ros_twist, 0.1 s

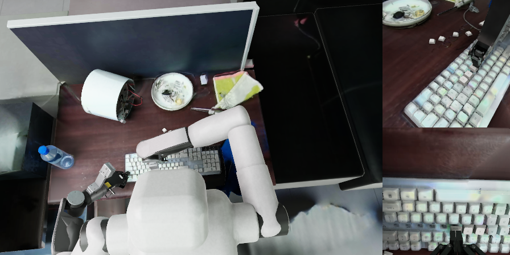R 284 107 46, 11 0 -99, -2 100 0, 0. L 246 250 33, 49 -57 -65, -76 -65 0, 0. Camera 5 -33 1188, 35 -2 -94, -9 -100 -2

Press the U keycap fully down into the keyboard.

right_twist: {linear: {x: -0.003, y: -0.010, z: -0.010}, angular: {x: -0.02, y: 0.51, z: 0.04}}
right_gripper: {position: 0.000}
left_twist: {linear: {x: -0.006, y: 0.004, z: -0.008}, angular: {x: 0.00, y: 0.00, z: 0.00}}
left_gripper: {position: 0.000}
